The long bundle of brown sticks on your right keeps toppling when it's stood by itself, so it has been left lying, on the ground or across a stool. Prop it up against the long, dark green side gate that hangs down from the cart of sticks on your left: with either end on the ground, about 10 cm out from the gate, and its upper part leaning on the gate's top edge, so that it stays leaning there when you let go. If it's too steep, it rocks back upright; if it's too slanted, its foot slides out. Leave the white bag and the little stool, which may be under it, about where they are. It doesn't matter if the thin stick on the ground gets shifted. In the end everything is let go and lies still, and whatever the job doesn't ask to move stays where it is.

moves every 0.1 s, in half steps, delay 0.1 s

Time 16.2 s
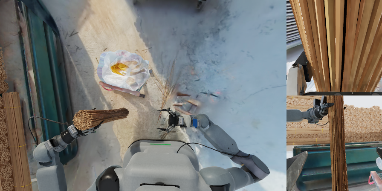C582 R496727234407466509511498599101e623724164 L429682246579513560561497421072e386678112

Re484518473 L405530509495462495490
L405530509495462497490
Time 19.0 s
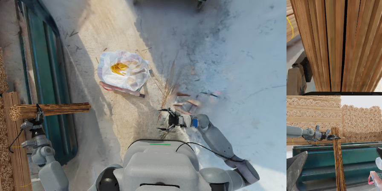C582 R496727234407466509511498599101e615732155 L309715257460518590589483542072e389695113

L510488509
L508488508
L505492505
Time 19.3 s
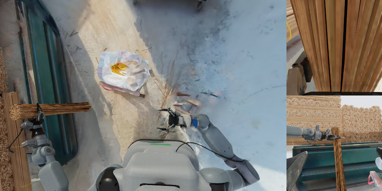C582 R496727234407466509511497599101e615732155 L309715258461517590590484542072e389695113

L503494503
L500496500
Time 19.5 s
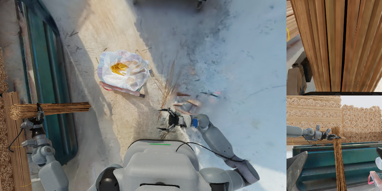C582 R496727234407466509511498599101e614732155 L310714259462517591590484541072e389695113

hold
hold
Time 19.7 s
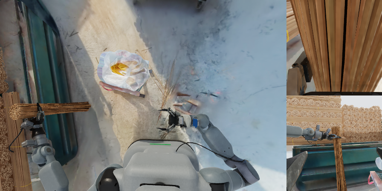C582 R496727234407466509511498599101e614732155 L310714259462517591590484541072e389695113

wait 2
L500504500
L500508500498500500490
L500514500
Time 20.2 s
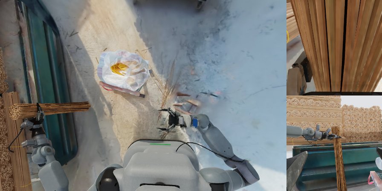C582 R496727234407466509511498599101e614732155 L310714259462517591590484541072e388695113

L500516500496500499490
L500520498
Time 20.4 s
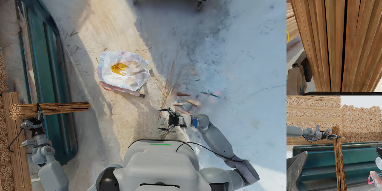C582 R496727234407466509511498599101e614732155 L310714259462517591590485541072e388695113

L500520498
L500522498494500499490
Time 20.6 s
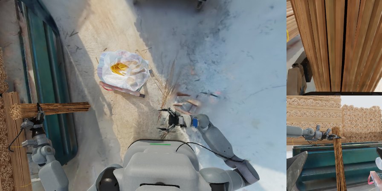C582 R496727234407466509511498599101e614732155 L310715259462517591590485541072e388695114

L500518500
L502518500
